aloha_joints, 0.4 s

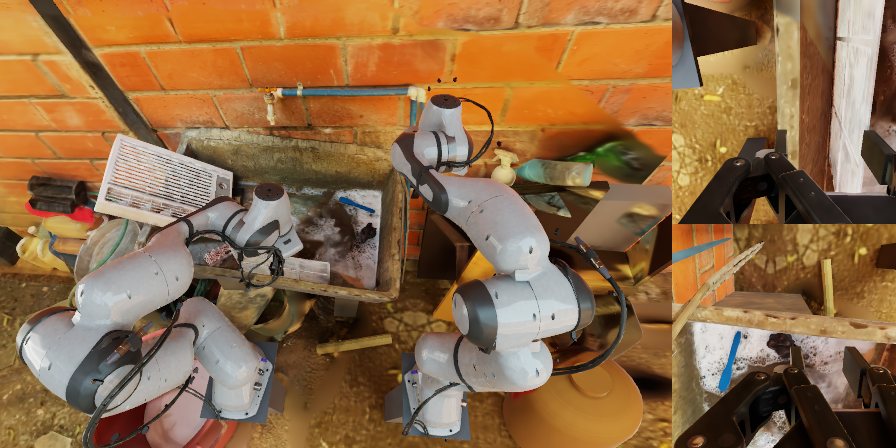R joints -7 -9 19 -119 3 110 -83, 495 -197 338, -1 -1 -100, -100 -3 1, 38. L joints -39 -41 19 -164 12 119 64, 269 194 212, -9 0 -100, 99 -11 -9, 62. Camera -181 21 1240, 51 2 -86, 7 -100 2
[-0.688, -0.716, 0.340, -2.855, 0.204, 2.073, 1.115, 0.70, -0.122, -0.162, 0.324, -2.082, 0.053, 1.916, -1.450, 0.42]

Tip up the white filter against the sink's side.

[-0.664, -0.958, 0.268, -2.957, 0.204, 1.944, 1.047, 0.70, -0.122, -0.162, 0.324, -2.082, 0.053, 1.916, -1.450, 0.42]
